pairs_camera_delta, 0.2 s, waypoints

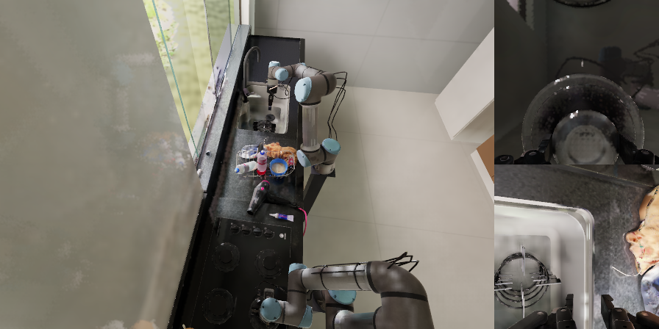R 171 -425 1824, -6 85 52, -13 51 -85, 34. L 88 714 1156, 0 57 82, 99 11 -8, 74. Camera 1640, 0 -57 -82

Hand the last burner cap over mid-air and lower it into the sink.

R: position x=-10 y=+56 z=-112 rotation rx=-0.5 ry=+0.1 rz=-0.1 | L: position x=+0 y=-56 z=-46 grip=-40
